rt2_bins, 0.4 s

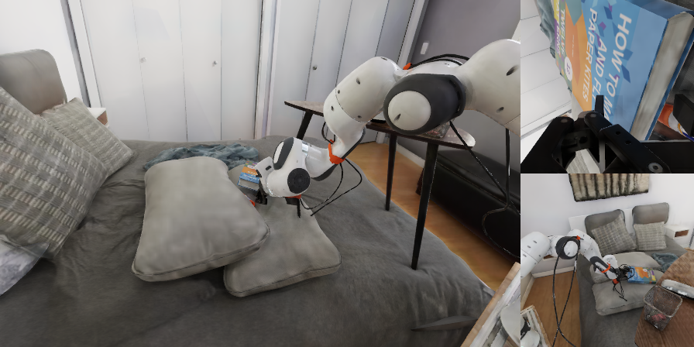R 825 59 -278, 83 -23 -51, -38 42 -82, 67. Camera 81 647 245, 70 -56 -44, -60 -80 6

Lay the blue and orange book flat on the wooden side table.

0 133 122 126 128 130 125 60
